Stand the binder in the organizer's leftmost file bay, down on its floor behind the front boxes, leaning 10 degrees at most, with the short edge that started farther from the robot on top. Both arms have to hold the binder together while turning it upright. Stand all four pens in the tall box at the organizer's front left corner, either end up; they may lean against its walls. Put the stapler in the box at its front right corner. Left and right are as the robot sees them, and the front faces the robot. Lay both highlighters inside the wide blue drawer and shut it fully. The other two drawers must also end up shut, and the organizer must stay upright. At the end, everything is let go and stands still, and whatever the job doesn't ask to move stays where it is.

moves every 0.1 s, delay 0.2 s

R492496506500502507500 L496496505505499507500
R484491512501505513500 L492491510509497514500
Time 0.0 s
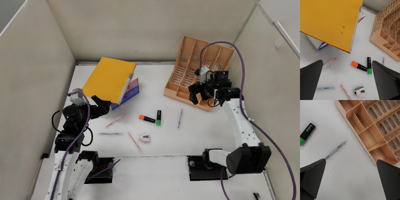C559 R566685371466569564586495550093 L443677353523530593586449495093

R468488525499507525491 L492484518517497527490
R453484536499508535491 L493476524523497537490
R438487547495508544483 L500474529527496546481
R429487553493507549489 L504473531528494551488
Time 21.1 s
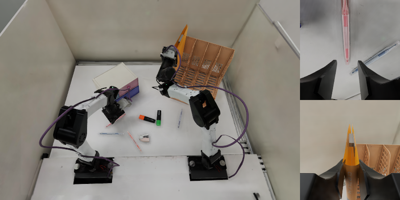C559 R539655425541464584590498456021 L446733355508600506561500421041

R499531506495501497490
R499523504496501498490
R500509501
R499498498
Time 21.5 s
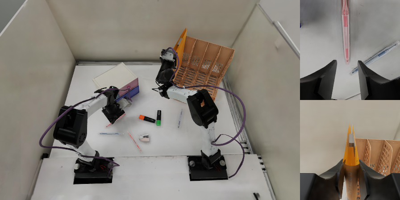C559 R539664427540467585589493455021 L446733355508600506561500421041

R499493498
R499494498
R499494498
R499494498
R499495498
R499495498
R500495498
R501495499
R501495499
R501495499500500501530
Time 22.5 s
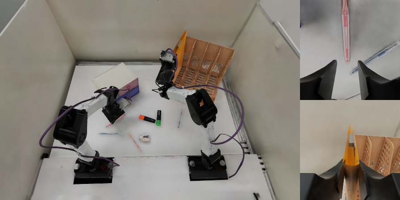C559 R539664427540467585589493455021 L446733355508600506561500421041

R501495499500500501530
R501495499500500501528
R500498500
R499502500
R499506501
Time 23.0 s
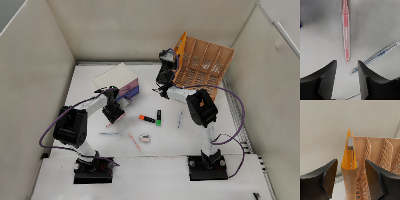C559 R540662426541465584589496455049 L446732355508600506561500421041

R500507502497500498500
R500506498497501498500
R500505494498502499500
R497504486
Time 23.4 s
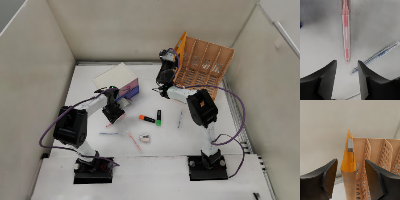C559 R539662426541466585589496455049 L446732355508600506561500421041

R496503478499503499500
R487519472493501500500
R480533470488499501500
R486549464479496501500
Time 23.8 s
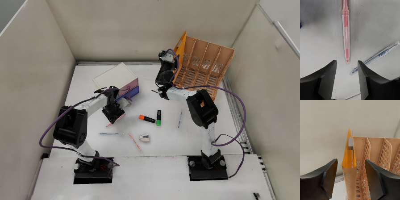C559 R536662421540467586590496456049 L446732355508600506561500421041

R495559459472494502500
R510564457468494503496
R518563457467495505500
R522568459466495507495
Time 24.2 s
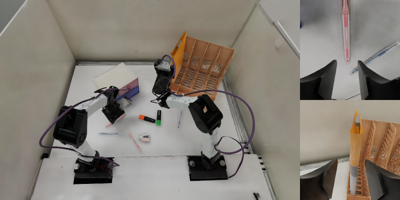C559 R533673408533488594593490466048 L446732355508600506561500421041

R522579458463495506500
R521588457457493507500
R522591455453492508500
R526589453448494512500
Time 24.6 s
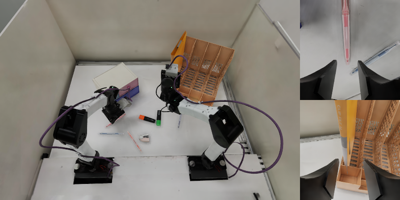C559 R538685397525518595597491476044 L446732355508600506561500421041

R527586449445496514500
R527580446443500516500
R525571445443504518500
R524563447447508517500
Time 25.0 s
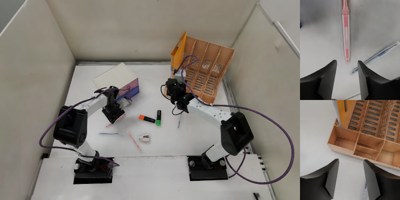C559 R546704386515562577599497483044 L446732355508600506561500421041

R525562449450511515500
R520565463462510509500
R516564475473508504500
R510553483483504500500
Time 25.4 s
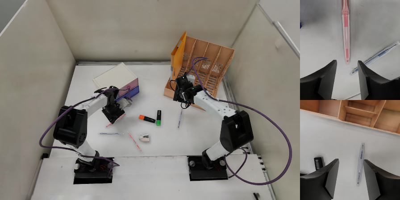C559 R553715376509587549597505474044 L446732355508600506561500421041

R508548483487502498500
R508536488491502497500
R507527494494502497500
R507521497495502497500
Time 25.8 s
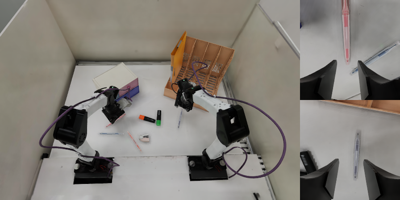C559 R554725371508592538596504472044 L446732355508600506561500421041

R507520498496501497500
R507520497495501497500
R507520497495501497500
R507518496495501497500
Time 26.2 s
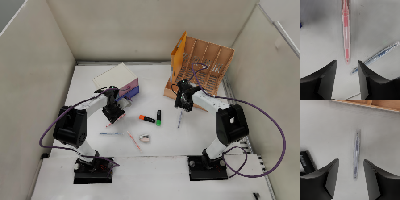C559 R553725372508592538596504471044 L446732355508600506561500421041

R506512496497501498500
R504504499
R502499501
R501498502
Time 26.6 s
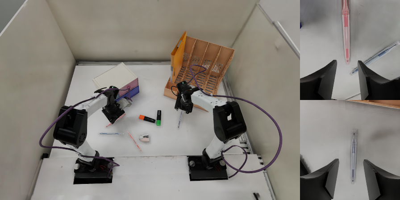C559 R555731370510594533595501470044 L446732355508600506561500421041

R501498501
R501498500
R501498500
R501498500
R501498500
R501498500
R501498500
R501498500
R500501503501501499500
R499505506502502499500
R499511505
R499517504
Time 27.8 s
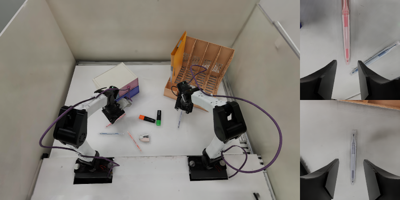C559 R555731371510594534595500470044 L446732355508600506561500421041

R499522501
R499524500498501499500
R498521500
R498518501
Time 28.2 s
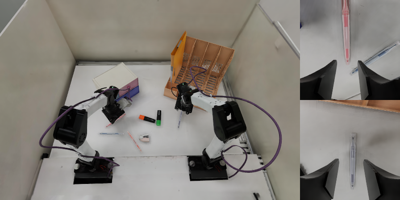C559 R556735371511593535595500469044 L446732355508600506561500421041

R498515500
R498513500
R498512499
R498511499
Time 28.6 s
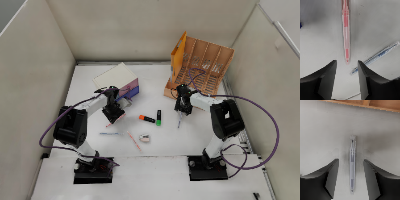C559 R556737371511593535595500469044 L446732355508600506561500421041

R499510498
R498509499
R498509499
R499509499
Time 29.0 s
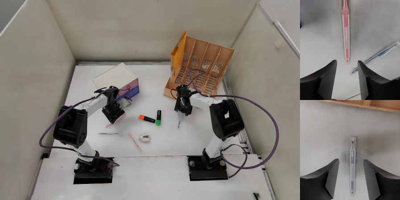C559 R556738371511593535595500469044 L446732355508600506561500421041

R499508498
R499507498
R498504498
R498501500
